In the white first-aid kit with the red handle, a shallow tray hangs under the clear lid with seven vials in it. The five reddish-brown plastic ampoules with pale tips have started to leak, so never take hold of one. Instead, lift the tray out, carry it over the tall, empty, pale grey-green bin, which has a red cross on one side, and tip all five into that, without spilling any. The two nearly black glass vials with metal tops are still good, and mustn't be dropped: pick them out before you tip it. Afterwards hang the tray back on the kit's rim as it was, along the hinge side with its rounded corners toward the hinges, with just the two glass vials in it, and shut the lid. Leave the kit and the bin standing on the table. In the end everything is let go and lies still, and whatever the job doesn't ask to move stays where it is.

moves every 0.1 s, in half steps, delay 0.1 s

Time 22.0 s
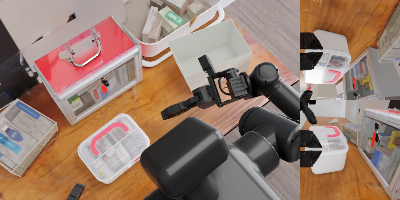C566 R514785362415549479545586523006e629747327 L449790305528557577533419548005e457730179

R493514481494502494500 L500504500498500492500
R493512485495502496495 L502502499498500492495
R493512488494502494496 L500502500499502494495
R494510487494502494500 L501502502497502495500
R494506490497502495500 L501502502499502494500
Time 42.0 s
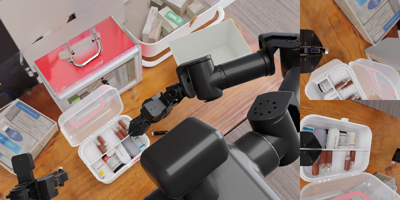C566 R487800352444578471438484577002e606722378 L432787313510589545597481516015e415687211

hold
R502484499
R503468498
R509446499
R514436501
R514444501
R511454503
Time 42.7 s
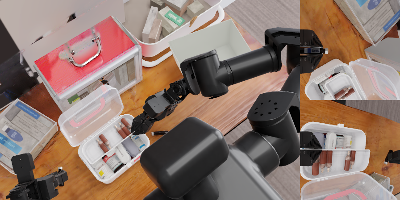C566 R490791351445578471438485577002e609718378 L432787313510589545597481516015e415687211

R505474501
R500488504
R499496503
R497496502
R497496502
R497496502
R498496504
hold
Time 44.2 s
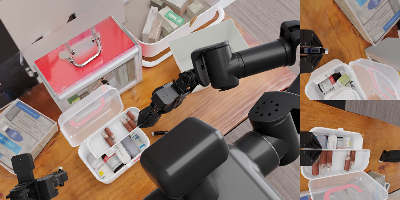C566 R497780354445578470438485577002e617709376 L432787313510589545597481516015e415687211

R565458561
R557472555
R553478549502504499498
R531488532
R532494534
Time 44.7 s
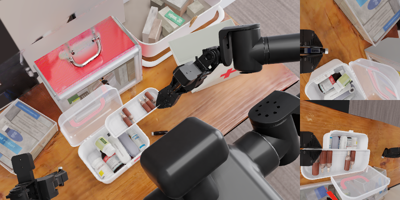C566 R511771366444578472439484578002e630694366 L432787313510589545597481516015e415687211

R544492541500502500498
R556496557502506499498
R536500532
R536500532499504498498e508474486
R544496539
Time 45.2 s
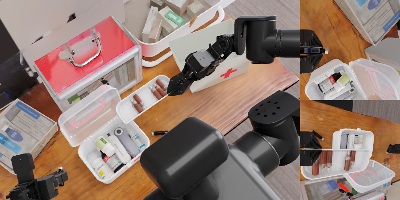C566 R520768376443577473441483579002e635688360 L432787313510589545597481516015e415687211

R557496555501506497498
R534500533
R536500532
R544496539
R555496556501506497498
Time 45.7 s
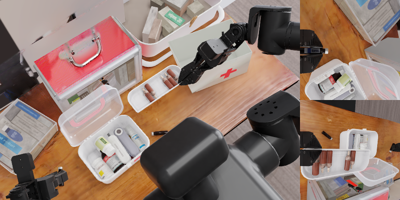C566 R530766385442578474442484580002e636683357 L432787313510589545597481516015e415687211

R534498533
R534498533
R542496542501502497498
R551496558501506495498
R531498532
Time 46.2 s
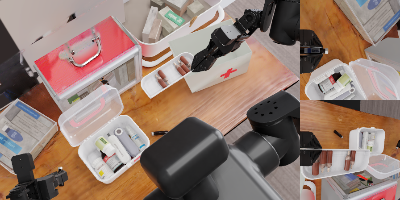C566 R541765396444579476444484581002e637682355 L432787313510589545597481516015e415687211

R529498536502504496498e497490502
R539496544504502495498
R551496558505504492498
R531500535503504493498
R526500536503504493498
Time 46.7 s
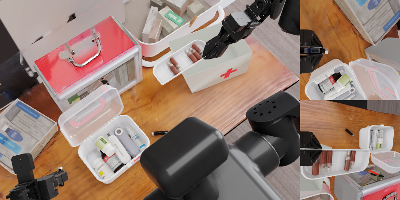C566 R551763407446582480445484582002e637681356 L432787313510589545597481516015e415687211

R537498545505502492498
R548496560506504491498
R527498537504502495498
R525498537505502492498
R536498548505502490498
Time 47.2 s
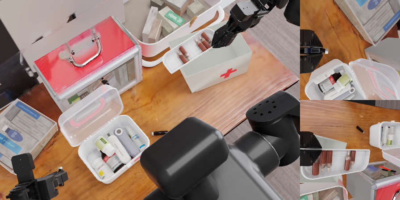C566 R559762418451586484446485583002e636682357 L432787313510589545597481516015e415687211

R544496560508504490498
R526498536506502494498
R527488528509502488498
R536482532512502481498
R534478533512502481498
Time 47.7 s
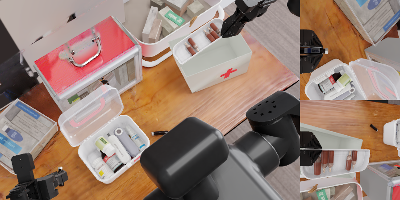C566 R569761428461592491446485583002e635683359 L432787313510589545597481516015e415687211

R518488517505500490498
R518480510510500485498
R531472512517500474498
R527466509515500475498
R519474505511500479498e498470489
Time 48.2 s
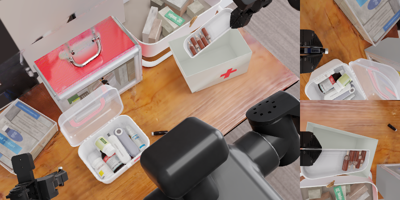C566 R576755433478597502444486582002e635680357 L432787313510589545597481516015e415687211

R510488501505500490498e497478495
R504498500
hold
hold
hold
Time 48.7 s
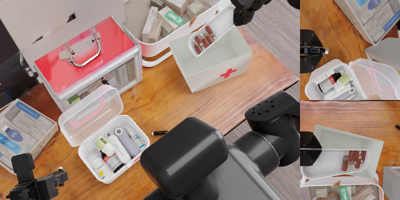C566 R578752433484599505443487581002e635676356 L432787313510589545597481516015e415687211

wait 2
R494496506507492496498
R490492511515484491498
R482488513519476489498
R482488513521474488498
R482488516522474487498
R482488516521474485498
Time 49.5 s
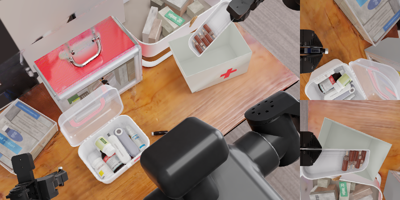C566 R575750437491598518429481568002e635676356 L432787313510589545597481516015e415687211

R481486514522474487498
R478486513522474487498
R484488512521474485498
R483490510522472487498
R484492505522474487498
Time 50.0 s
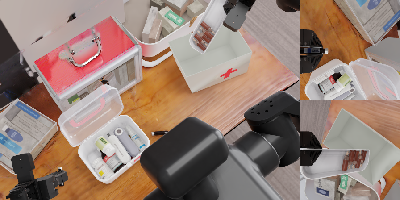C566 R571747441498593537413480544002e634675356 L432787313510589545597481516015e415687211

R488492503522474487498
R487494498522472489498
R491496494522474489498
R494498490523474488498
R492500486523474488498
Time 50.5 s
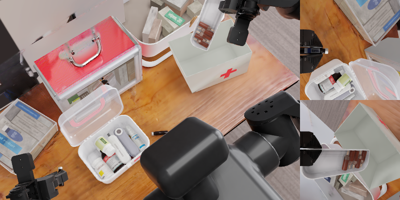C566 R567745441495583555403483517002e636671352 L432787313510589545597481516015e415687211

R494502483522474489498
R494502483522474489498
R496502481522476489498
R493502481523474491498e503474466
R495504477523476491498e503474466
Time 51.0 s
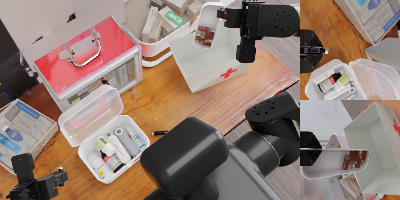C566 R564744438487570570401492490002e637666344 L432787313510589545597481516015e415687211

R500508472523478488498
R495512465526480489498
R495512461529484490498
R494516452528488488498
R494518448529490490498
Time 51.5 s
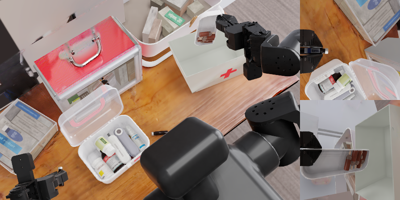C566 R562744431479551583405507471002e639663338 L432787313510589545597481516015e415687211

R494524443529494490498
R498530443525498492498
R497526460514498496498
R499524468511498495498
R498512471516498495498
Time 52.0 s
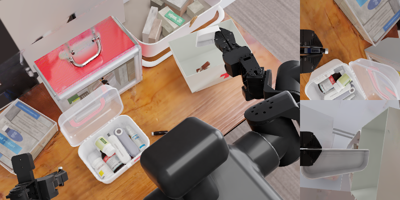C566 R560746420478531593407522470002e640670343 L432787313510589545597481516015e415687211

R498518471511498495498
R500514477510500497498
R501510486508500498498
R500510488505500497498e494512520
R500508488505500497498e492510521
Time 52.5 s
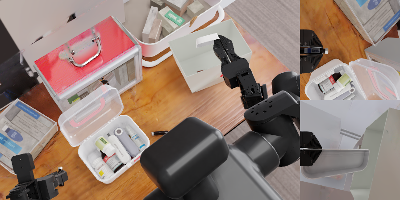C566 R560748415477521595408528472002e639676349 L432787313510589545597481516015e415687211

R497506488508498498498
R500506488508498498498
R501508486505500497498
R501506490
R500504496
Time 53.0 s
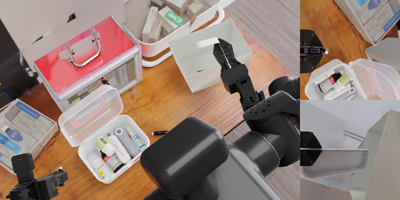C566 R559749412477516596409532473002e638679352 L432787313510589545597481516015e415687211

hold
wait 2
R499488510491504505498
R496474521482510509498
R489452532478514511498
R485442537475514513498
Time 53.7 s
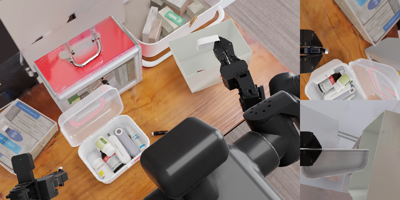C566 R560748415482526595407526475002e639675349 L432787313510589545597481516015e415687211

R482434539477514516498
R483430541479514515498
R483432541478512513498e494464475
R483428545478514513498e494476487
R482436539478514513498
